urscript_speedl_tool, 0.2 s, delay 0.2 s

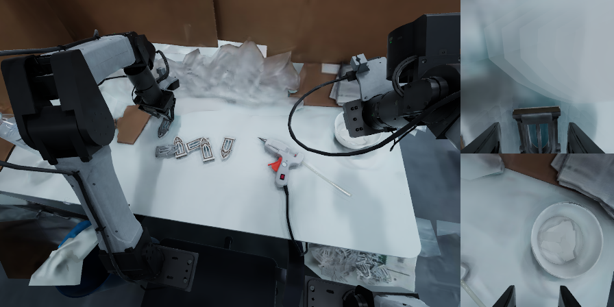R 241 388 266, 10 86 50, 97 -19 13, 31. L -260 526 408, 0 100 -1, 94 -1 -33, 48. Camera 556, -8 89 45, 100 9 0

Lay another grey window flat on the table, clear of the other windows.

speedl(in_tool([0.000, 0.000, 0.000, 0.00, 0.00, 0.00]), a=5) # right
rq_move(172) # right
speedl(in_tool([-0.073, 0.022, -0.004, -0.04, 0.02, 0.64]), a=5) # left
rq_move(127) # left
